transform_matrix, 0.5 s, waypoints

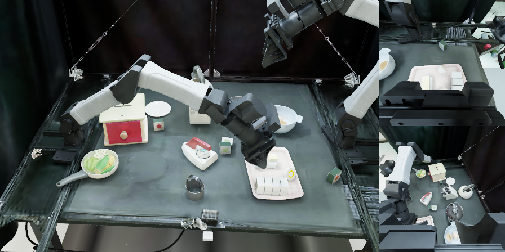R 46 -164 313, 11 74 -66, 99 -16 -1, 74. L -145 -153 67, -2 -73 -68, -100 2 1, 35. Camera -941 51 846, 78 1 -63, 1 -100 0
right matrix: 0.112 0.987 0.115 0.046 0.649 -0.160 0.744 -0.164 0.753 -0.009 -0.658 0.313; gripper: 0.074
left matrix: -0.009 -1.000 -0.020 -0.145 -0.683 0.021 -0.731 -0.153 0.731 0.007 -0.683 0.067; gripper: 0.035

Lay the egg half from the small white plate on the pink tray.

right matrix: 0.112 0.987 0.115 0.046 0.648 -0.160 0.745 -0.164 0.753 -0.009 -0.658 0.313
left matrix: -0.011 -1.000 -0.020 -0.146 -0.685 0.023 -0.728 -0.152 0.728 0.005 -0.685 0.046; gripper: 0.028
